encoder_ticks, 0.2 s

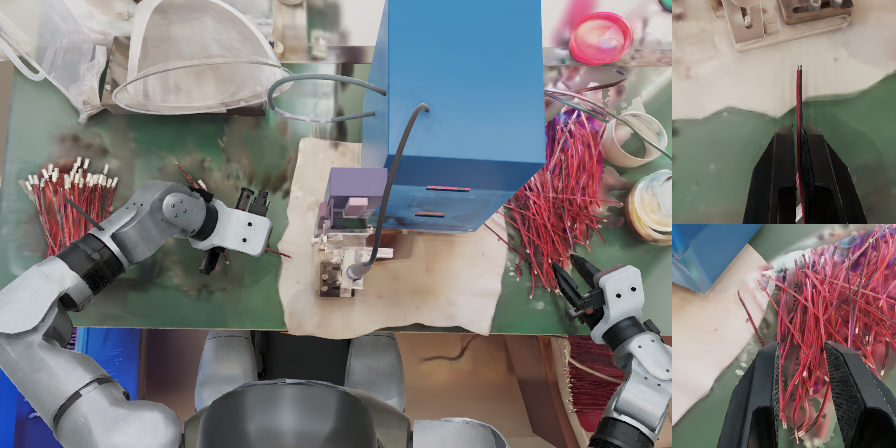R joints 25 -51 -29 16 36 2 58, 188 -360 75, 77 32 -55, 38 -93 -1, 24. L joints -57 57 -72 2 -27 5 -57, 215 50 34, -22 -62 -75, -96 29 4, 2. Camera 148 -2 855, 12 -6 -99, -1 -100 6
2333,1464,1715,2235,2463,2066,2706,24,1400,2698,1233,2073,1736,2104,1402,2

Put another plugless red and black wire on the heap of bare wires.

2333,1464,1714,2235,2463,2066,2706,24,1392,2700,1242,2071,1734,2098,1405,0
